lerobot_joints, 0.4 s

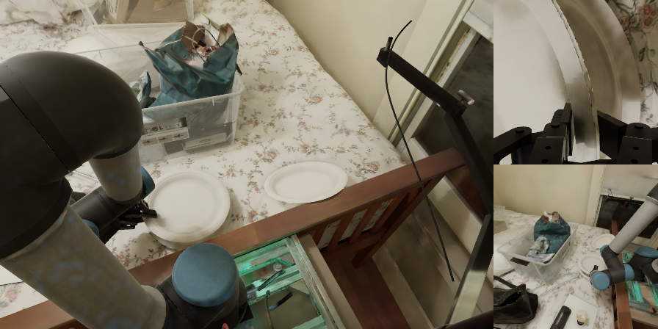R joints -157 -74 142 -142 -129 208, 286 100 82, 5 -66 -75, -1 75 -67, 9. Camera -200 -1 881, 55 -22 -80, -37 -93 0
{"j1.pos": -156.7, "j2.pos": -74.5, "j3.pos": 142.5, "j4.pos": -141.7, "j5.pos": -128.9, "j6.pos": 207.7, "grip.pos": 10}

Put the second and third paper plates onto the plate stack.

{"j1.pos": -157.3, "j2.pos": -72.4, "j3.pos": 142.8, "j4.pos": -144.4, "j5.pos": -128.5, "j6.pos": 207.4, "grip.pos": 0}
